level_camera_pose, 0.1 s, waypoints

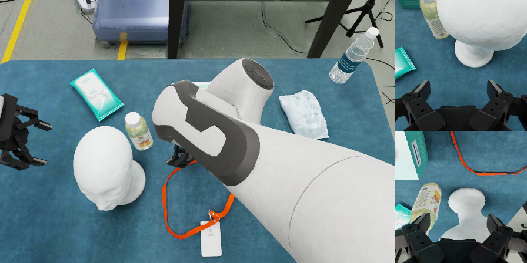R -70 668 259, -52 85 -6, 7 -3 -100, 85. L -382 663 257, 44 89 4, 7 0 -100, 85. Camera 861, 0 91 40, 100 0 0
R482667315448585494507497400085 L405666314544589504507500400085

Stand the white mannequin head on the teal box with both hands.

R481666310451587497505499400085 L406664307549587503506500400085
